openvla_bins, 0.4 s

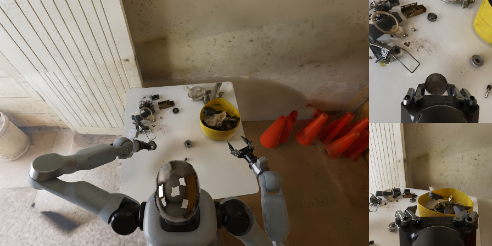R 277 91 1243, -42 -62 66, 90 -36 22, 86. L -199 137 1379, 36 7 93, 91 20 -36, 48. Camera 1328, -2 -53 -84

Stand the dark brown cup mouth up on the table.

91 128 128 136 96 100 215 141 123 115 119 159 101 103
